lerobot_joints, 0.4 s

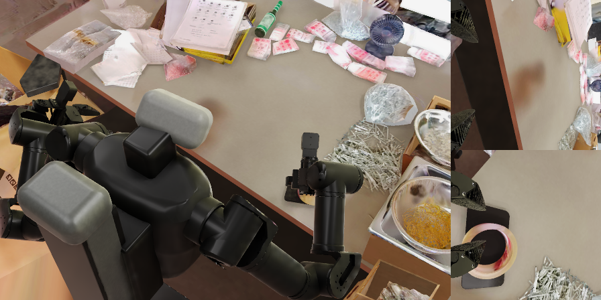R joints -27 -34 15 -115 -75 89 -29, 474 -172 90, 46 27 -85, 50 -87 0, 45. L joints 32 8 60 -140 0 46 -78, 272 440 162, 75 -33 -58, -39 -92 1, 92. Camera -513 -576 1517, 52 37 -77, 58 -82 0
{"right_j1.pos": -27.2, "right_j2.pos": -34.5, "right_j3.pos": 14.9, "right_j4.pos": -115.2, "right_j5.pos": -75.3, "right_j6.pos": 88.7, "right_j7.pos": -28.8, "right_grip.pos": 49, "left_j1.pos": 31.9, "left_j2.pos": 8.4, "left_j3.pos": 59.7, "left_j4.pos": -140.2, "left_j5.pos": 0.3, "left_j6.pos": 45.7, "left_j7.pos": -77.5, "left_grip.pos": 100}

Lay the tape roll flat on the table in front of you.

{"right_j1.pos": -28.0, "right_j2.pos": -35.0, "right_j3.pos": 17.5, "right_j4.pos": -114.0, "right_j5.pos": -72.4, "right_j6.pos": 86.7, "right_j7.pos": -26.3, "right_grip.pos": 49, "left_j1.pos": 31.9, "left_j2.pos": 8.4, "left_j3.pos": 59.7, "left_j4.pos": -140.2, "left_j5.pos": 0.3, "left_j6.pos": 45.7, "left_j7.pos": -77.5, "left_grip.pos": 100}
